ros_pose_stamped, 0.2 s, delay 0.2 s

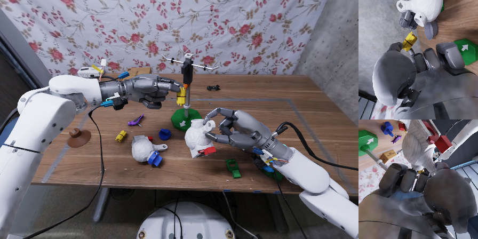R 381 -45 214, -13 99 -11, -95 -15 -27, 21, tips -38 -146 234, -38 -176 234, -13 -138 139, 5 -143 129, 24 -148 124. L 481 28 269, -44 -90 -2, 72 -34 -60, 22, tips -54 152 223, -54 184 224, -25 148 130, -6 152 122, 12 163 111. Camera 111 24 538, 69 1 -73, 0 -100 -1
right_pose: {position: {x: 0.3812, y: -0.0452, z: 0.2143}, orientation: {x: -0.623, y: 0.410, z: 0.435, w: 0.504}}
right_gripper: {position: 0.0206}
right_thumb: {thumb_x: -0.0380, thumb_y: -0.1458, thumb_z: 0.2339}
right_index: {index_x: -0.0382, index_y: -0.1760, index_z: 0.2342}
right_middle: {middle_x: -0.0128, middle_y: -0.1383, middle_z: 0.1392}
right_ring: {ring_x: 0.0050, ring_y: -0.1434, ring_z: 0.1293}
right_little: {little_x: 0.0242, little_y: -0.1484, little_z: 0.1235}
left_pose: {position: {x: 0.4806, y: 0.0284, z: 0.2694}, orientation: {x: 0.454, y: 0.553, z: -0.680, w: 0.163}}
left_gripper: {position: 0.0223}
left_thumb: {thumb_x: -0.0543, thumb_y: 0.1520, thumb_z: 0.2235}
left_index: {index_x: -0.0543, index_y: 0.1837, index_z: 0.2244}
left_middle: {middle_x: -0.0249, middle_y: 0.1478, middle_z: 0.1300}
left_ring: {ring_x: -0.0058, ring_y: 0.1522, ring_z: 0.1223}
left_little: {little_x: 0.0125, little_y: 0.1628, little_z: 0.1110}

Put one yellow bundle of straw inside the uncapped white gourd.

right_pose: {position: {x: 0.3841, y: -0.0400, z: 0.2250}, orientation: {x: -0.643, y: 0.395, z: 0.418, w: 0.505}}
right_gripper: {position: 0.0000}
right_index: {index_x: -0.0381, index_y: -0.1756, index_z: 0.2340}
left_pose: {position: {x: 0.4667, y: -0.0095, z: 0.2524}, orientation: {x: 0.421, y: 0.515, z: -0.720, w: 0.196}}
left_gripper: {position: 0.0000}
